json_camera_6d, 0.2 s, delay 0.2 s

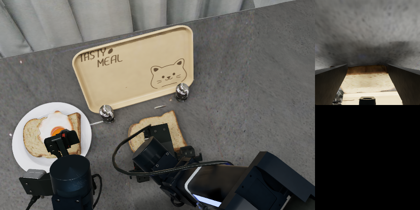R 11 136 839, -12 -6 99, -98 19 -10, 69. L -185 92 713, -27 -47 84, 17 84 52, 81. Camera 839, 0 -41 -91
{"right": {"position": [0.011, 0.136, 0.839], "rotation": [0.183, 0.980, 0.078, -0.976, 0.191, -0.104], "gripper": 0.069}, "left": {"position": [-0.185, 0.092, 0.713], "rotation": [0.946, -0.287, 0.147, 0.173, 0.837, 0.519], "gripper": 0.081}}

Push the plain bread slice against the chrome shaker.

{"right": {"position": [0.006, 0.109, 0.853], "rotation": [0.210, 0.975, 0.073, -0.972, 0.216, -0.094], "gripper": 0.070}, "left": {"position": [-0.241, 0.156, 0.755], "rotation": [0.971, -0.217, 0.098, 0.129, 0.825, 0.551], "gripper": 0.083}}
